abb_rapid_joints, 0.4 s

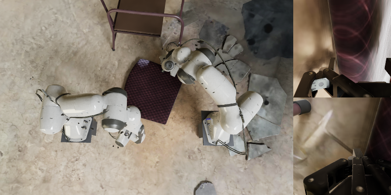R joints 47 73 -21 -87 -96 182 74, 534 -143 -217, 45 1 -89, -82 40 -41, 0. L joints -89 67 -9 -122 115 113 -96, 91 66 -216, 74 -35 -57, 51 -24 82, 89. Camera -184 -11 1222, 28 1 -96, 2 -100 -1
T_ROB_R: MoveAbsJ [47.3,73.4,-20.8,-87.2,-96.1,182.2,73.5], vmax, fine, tool0;
T_ROB_R: g_MoveTo 0.0;
T_ROB_L: MoveAbsJ [-89.2,67.0,-9.2,-121.9,114.7,113.5,-96.4], vmax, fine, tool0;
T_ROB_L: g_MoveTo 88.8;

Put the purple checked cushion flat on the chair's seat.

T_ROB_R: MoveAbsJ [50.5,71.7,-19.7,-91.1,-99.5,181.6,79.1], vmax, fine, tool0;
T_ROB_L: MoveAbsJ [-94.6,71.0,-10.4,-119.7,109.2,100.6,-98.2], vmax, fine, tool0;
